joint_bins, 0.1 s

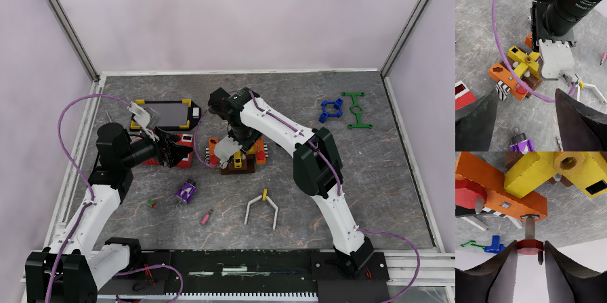R joints 42 133 121 -78 16 -95, 390 -56 105, 20 -19 -96, 68 74 0, 27. L joints -4 59 33 10 48 -5, 289 157 216, 60 -78 -18, -73 -62 28, 59. Camera -172 6 956, 50 3 -86, 1 -100 -3

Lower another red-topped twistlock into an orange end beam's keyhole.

128 128 129 128 128 128 43 128 128 128 128 128 128 182
